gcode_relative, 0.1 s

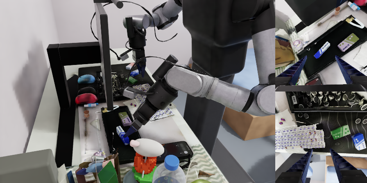R 221 -257 82, -3 10 -99, 1 -100 -10, 61. L 378 154 62, 60 -18 -78, -51 -84 -20, 102. Camera 500 722 574, -22 -83 -51, -97 25 1

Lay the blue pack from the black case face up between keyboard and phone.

T1 G91 G1 X-2.1 Y4.6 Z0.5 A0.2 B2.0 C-2.6 S61.5
T2 G91 G1 X1.5 Y-1.9 Z0.1 A-1.7 B-1.5 C3.6 S103.4
